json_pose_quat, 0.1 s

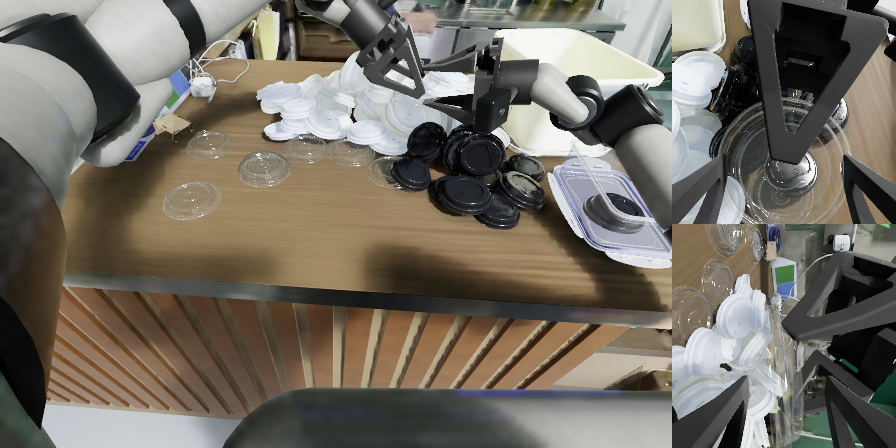R 560 -78 163, 37 91 -19, 8 18 98, 48. L 566 -57 166, -19 -74 -65, -98 18 8, 72. Base. Camera 64 62 373, 70 0 -72, 1 -100 1
{"right": {"position": [0.560, -0.078, 0.163], "rotation": [0.121, 0.150, 0.758, 0.623], "gripper": 0.048}, "left": {"position": [0.566, -0.057, 0.166], "rotation": [0.344, 0.593, -0.688, 0.239], "gripper": 0.072}, "base": [0.000, 0.000, 0.000]}

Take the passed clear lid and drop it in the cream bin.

{"right": {"position": [0.561, -0.071, 0.162], "rotation": [0.121, 0.147, 0.758, 0.624]}, "left": {"position": [0.566, -0.056, 0.170], "rotation": [0.343, 0.592, -0.689, 0.240], "gripper": 0.070}, "base": [0.000, 0.000, 0.001]}
